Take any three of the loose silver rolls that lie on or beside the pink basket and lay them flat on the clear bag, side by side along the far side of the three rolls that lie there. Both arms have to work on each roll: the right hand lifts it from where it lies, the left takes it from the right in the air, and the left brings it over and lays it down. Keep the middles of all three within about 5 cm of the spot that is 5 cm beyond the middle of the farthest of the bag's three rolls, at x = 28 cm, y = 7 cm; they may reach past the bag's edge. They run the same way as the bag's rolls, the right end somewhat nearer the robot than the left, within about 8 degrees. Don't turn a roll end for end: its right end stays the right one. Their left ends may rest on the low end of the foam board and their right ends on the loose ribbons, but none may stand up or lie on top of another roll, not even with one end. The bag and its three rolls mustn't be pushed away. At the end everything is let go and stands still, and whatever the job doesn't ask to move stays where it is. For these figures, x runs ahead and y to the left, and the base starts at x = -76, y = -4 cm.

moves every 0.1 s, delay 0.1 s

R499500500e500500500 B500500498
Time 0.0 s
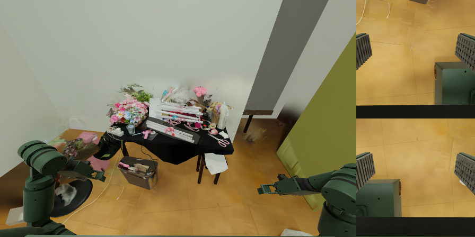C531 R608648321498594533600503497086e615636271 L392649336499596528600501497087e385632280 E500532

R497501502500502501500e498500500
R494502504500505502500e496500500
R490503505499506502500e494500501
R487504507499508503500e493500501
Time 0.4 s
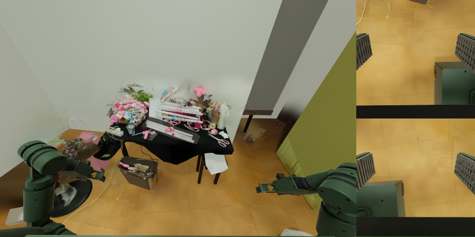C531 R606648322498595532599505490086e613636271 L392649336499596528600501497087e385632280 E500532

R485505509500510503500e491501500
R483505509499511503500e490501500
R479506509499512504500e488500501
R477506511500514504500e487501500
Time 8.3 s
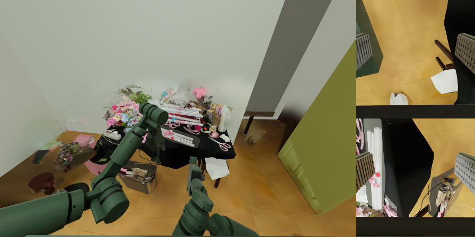C532 R518645347502570571486571431086e569632264 L476641363510599511519488597087e439599301 E500532

B519501499
B519501499
B519501499
B519501499
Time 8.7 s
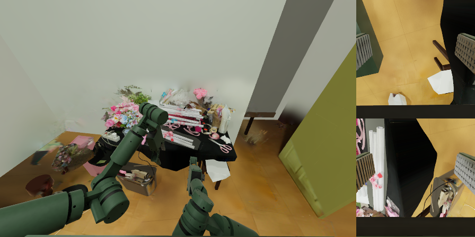C532 R517643347501570571487571431086e569630264 L475639362510599511519488597087e438597301 E500532

B519501499
B519501499
B519501499
B519501499
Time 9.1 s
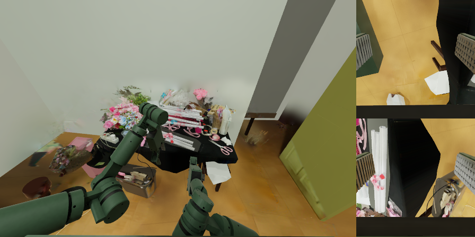C532 R516646348501570571487571431086e568633265 L474641363510599511518488598087e438599301 E500532

B519501499
B519501499
B519501499
B519501499
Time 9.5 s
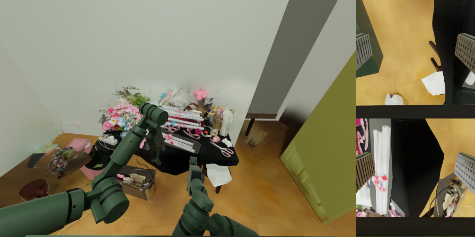C532 R518646350502570571486571431086e569633267 L476641365510599511519488597087e439599303 E500532

B519501499
B519501499
B519501499
B519501499
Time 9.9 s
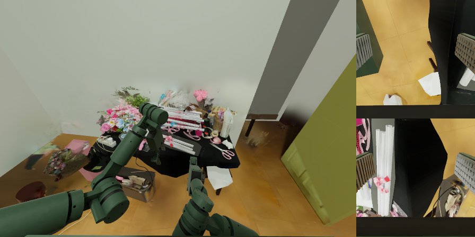C532 R517639348502570571487571431086e569626265 L475634363510599511519488597087e439592301 E500532

B519501499
B519500499
B519500499
B519500499
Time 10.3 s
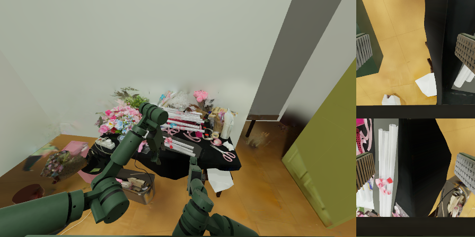C532 R520647353501570571487571431086e572634270 L479642368510599511519488597087e442600306 E500532

B519500499
B519500499
B519500499
B519500499
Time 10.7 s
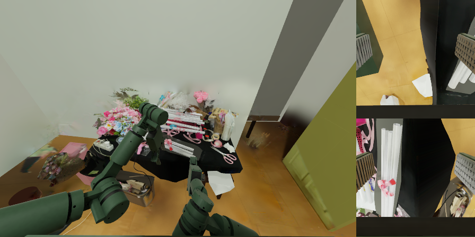C533 R517649349501570571487571431086e569635266 L475644364510599511519488597087e438602302 E500532

B519500499
B519500499
B519500499
B519500499
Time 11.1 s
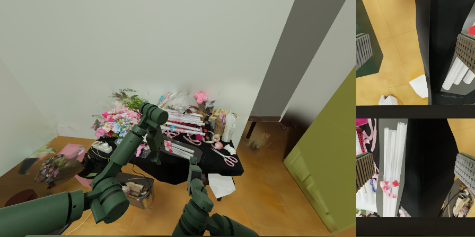C532 R517644351501570571487571431086e570631268 L475639365510599511518488598087e439597303 E500532

B519500499
B519500499
B519500499
B519500499
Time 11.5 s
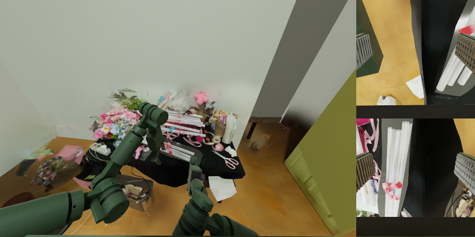C532 R515646349501570571487571431086e567633266 L474642364510599511519488597087e437600302 E500532

B519500499
B519500499
B519500499
B519500499
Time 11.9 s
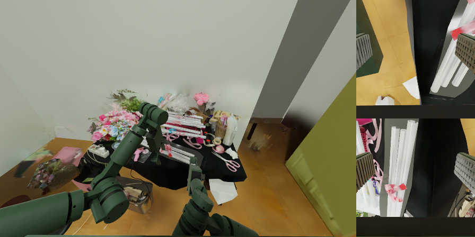C532 R518644346502570571486571431086e570631263 L476640361510599511519488597087e439598299 E500532

B519500499
B519500499
B519500499
B519500499
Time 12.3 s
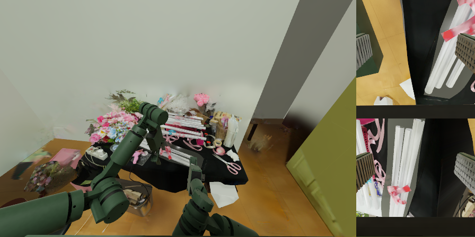C532 R518644349501570571487571431086e570631267 L476640364510599511518488598087e440598302 E500532

B519500499
B520500499
B519499499
B520499499
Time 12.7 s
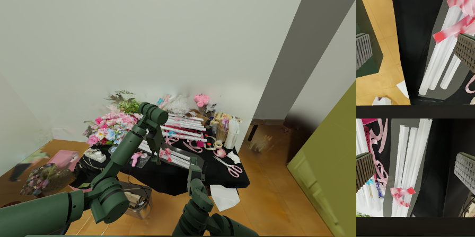C532 R519643348501570571487571431086e571630265 L477638362510599511518488598087e441596300 E500532

B519499499
B519499499
B519499499
B519499499
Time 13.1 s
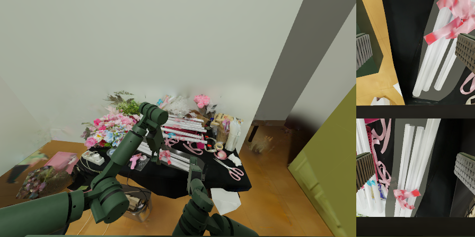C532 R523648346501570571487571431086e575635264 L481643361510599511518488598087e444601299 E500532

B519499499
B519499499
B519499499
B519499499
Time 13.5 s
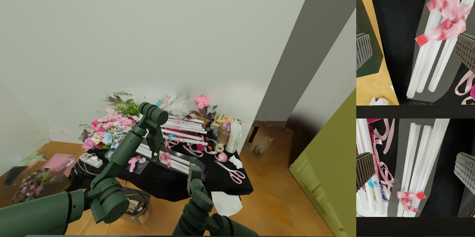C532 R516647347502570571486571431086e568634264 L475642362510599511519488597087e438600300 E500532

B519499499
B519499499
B519499499
B519499499
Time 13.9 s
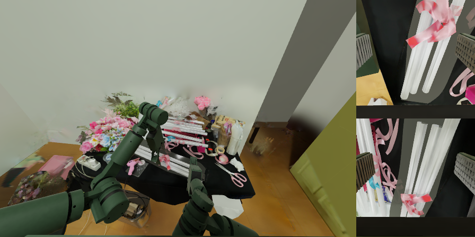C532 R517641351502570571486571431086e568627268 L475636366510599511519488597087e438594304 E500532

B519499499
B519499499
B519499499
B519499499
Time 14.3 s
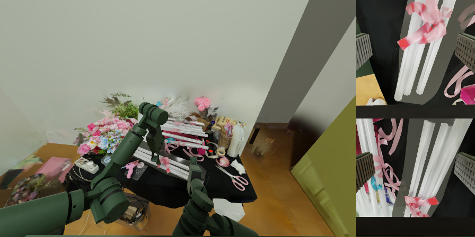C533 R515645349502570571486571431086e566632266 L474640365510599511520488597087e436598303 E500532

B519499499
B519499499
B519499499
B519499500
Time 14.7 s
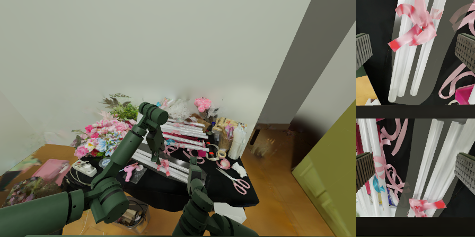C532 R516643348501570571487571431086e568629265 L474638363510599511519488597087e438596301 E500532

B519499499
B519499499
B519499499
B520499499
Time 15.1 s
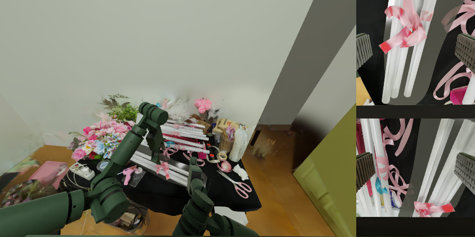C532 R519644346501570571487571431086e571631263 L477640361510599511518488598087e440597298 E500532

B520499499
B520499499
B519499499
B519499499
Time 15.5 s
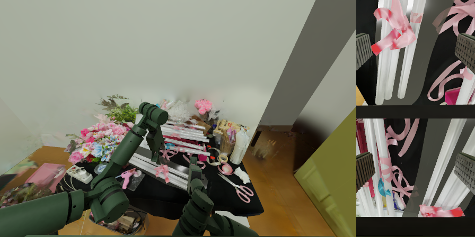C531 R517644351502570571486571431086e568631268 L475640366510599511519488597087e438597305 E500532

B519499499
B519499499
B519499499
B519499499
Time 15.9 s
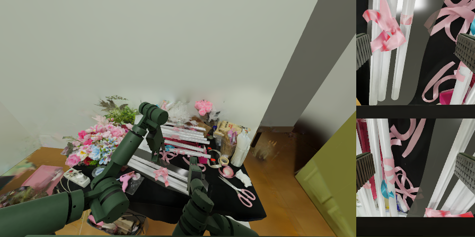C533 R517648349501570571487571431086e569635266 L475643364510599511518488598087e439601302 E500532

B519499499
B519499499
B519499499
B519499499
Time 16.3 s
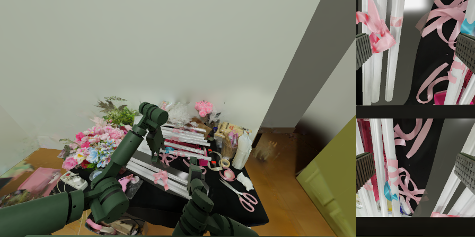C532 R517646346501570571487571431086e569633264 L475641362510599511519488597087e439599300 E500532

B519499499
B519499499
B519499499
B519499499
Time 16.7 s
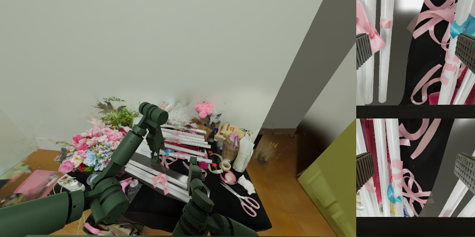C532 R518644348501570571487571431086e570631266 L476639364510599511518488598087e440597302 E500532

B519499499
B519499499
B519499499
B519499499
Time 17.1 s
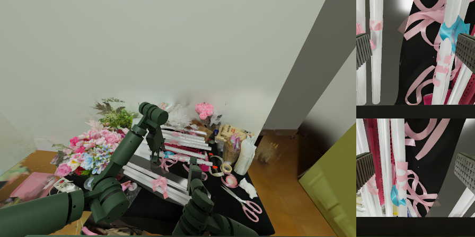C532 R515642350502570571486571431086e567629267 L473637365510599511519488597087e437595304 E500532

B519499499
B519499499
B519499499
B519499499
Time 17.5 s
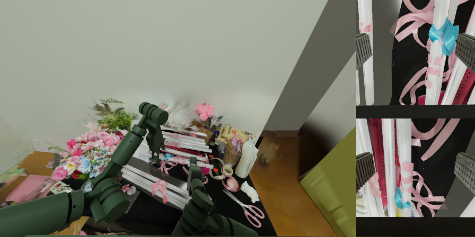C532 R518644347502570571486571431086e569631264 L476639362510599511519488597087e439597300 E500532

B519499499
B519499499
B519499499
B519499499
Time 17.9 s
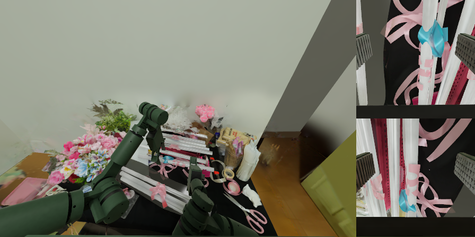C532 R516647347502570571486571431086e567634264 L474642363510599511519488597087e437600301 E500532

B519499499
B519499499
B514499500
B509499500
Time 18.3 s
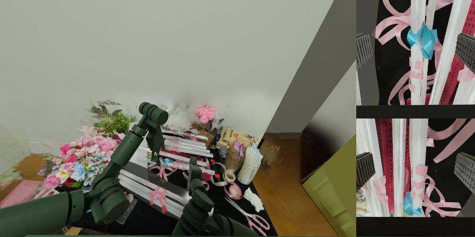C532 R519646348502570571486571431086e570632264 L477641364510599511519488597087e440599301 E500532

B505499500
hold
hold
hold
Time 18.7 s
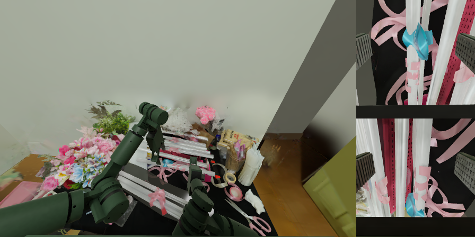C532 R516644349501570571487571431086e568630266 L474639364510599511518488598087e438597302 E500534

E500599
E500599
E500556
E500512
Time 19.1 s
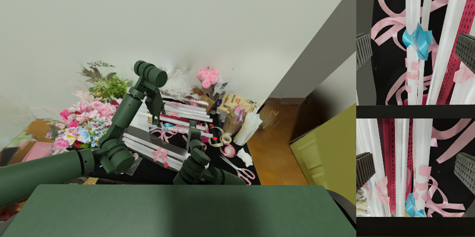C548 R515638349500570571488571430086e568625267 L473633363510599511517488598087e438591301 E500549

hold
hold
R498505501501501500460
R496511502502502500460
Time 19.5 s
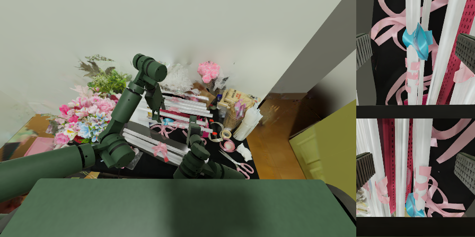C551 R516640348502570572486571431076e569626264 L475634363510599511519488597087e438592301 E500551

R497513501503502499464
R498512503503501499484
R498513505503501499500
R499512506503501499505e506501505
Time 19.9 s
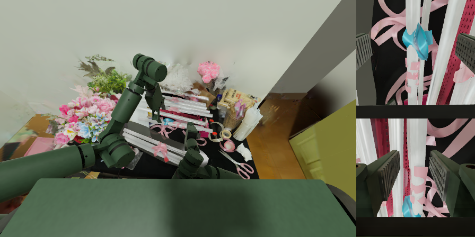C551 R515645349504566575485575435037e570627264 L475634363510599511519488597087e438592301 E500551

R500511507502501498500e505500507
R500510510502502498500
R500509510503502499500
R501508510
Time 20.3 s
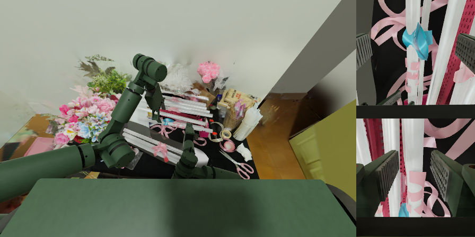C551 R514649353507563577485577438038e572627265 L475634363510599511519488597087e438592301 E500551

R502509510
R501507509
R501506507
R501503504500500500462
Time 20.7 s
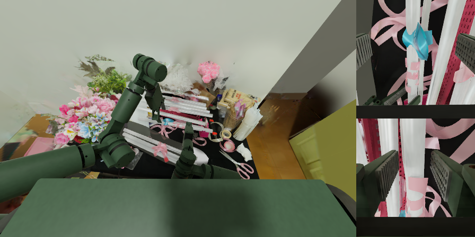C551 R515652357507563578486578439038e573627266 L475634363510599511519488597087e438592301 E500551

R501501501500500500462
R500500500500500500474
R500500500500500500486
R500500500500500500486
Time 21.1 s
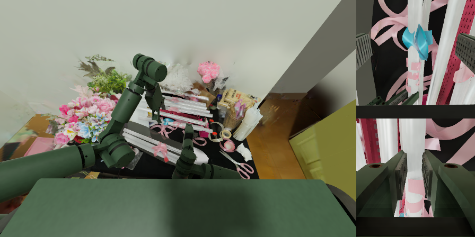C551 R515653357507563578486578439016e573627266 L475634363510599511519488597087e438592301 E500551

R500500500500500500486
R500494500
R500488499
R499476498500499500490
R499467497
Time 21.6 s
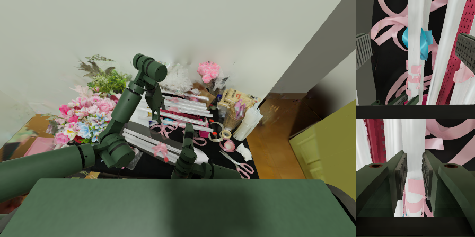C551 R515647357507563577486578438016e571626268 L475634363510599511519488597087e438592301 E500551

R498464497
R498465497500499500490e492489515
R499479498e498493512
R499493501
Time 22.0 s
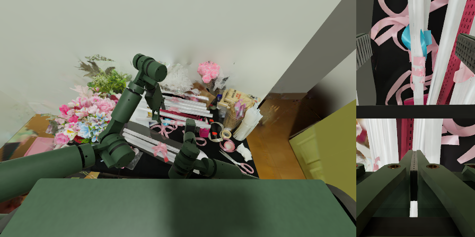C551 R515635355506563577487577438000e568622271 L475634363510599511519488597087e438592301 E500551

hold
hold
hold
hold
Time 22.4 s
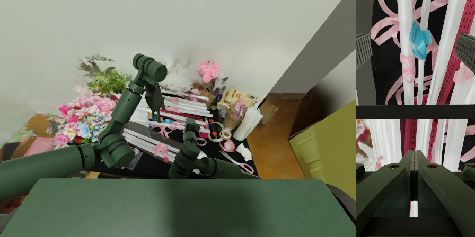C551 R515634356507563578487578438000e568622272 L475634363510599511519488597087e438592301 E500551

hold
R499505496498500500540
R498509492497499501540
R498510491497499501538
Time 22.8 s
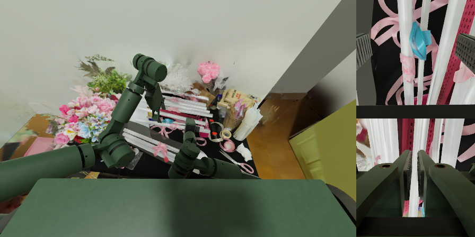C551 R514636354506565576487576436026e568622271 L475634363510599511519488597087e438592301 E500551

R499511492496499500518
R498512493496499501505
R498512494496500501500
R499513496496500501500e505500505
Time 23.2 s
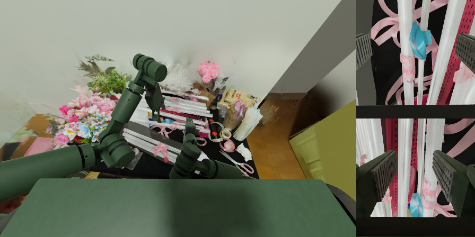C551 R514641351504568573487573432042e568623270 L475634363510599511519488597087e438592301 E500551

R499513497496499501500e507500506
R500512499497499500500
R499512502
R500513506
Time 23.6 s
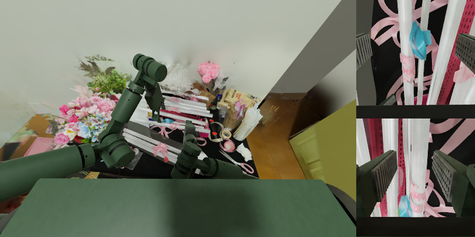C551 R513647351503572569487569429042e570624271 L475634363510599511519488597087e438592301 E500551

R501512506499500500500
R501511507
R501510509
R501507507
